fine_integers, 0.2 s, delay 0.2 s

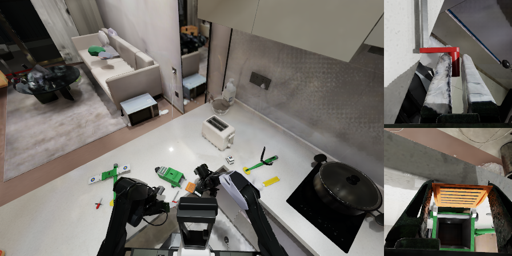R 363 6 14, 18 43 -89, -92 38 0, 53. L 261 120 38, 37 -73 -58, -33 -69 65, 12. Camera -50 2 966, 70 3 -72, 4 -100 0
36339,578,1431,-15090,22623,3705,5342,26133,11991,3768,22522,-1985,6209,1167

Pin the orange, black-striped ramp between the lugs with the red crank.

36639,767,1895,-15003,22507,3742,4086,26123,12000,3744,22541,-1970,6190,0
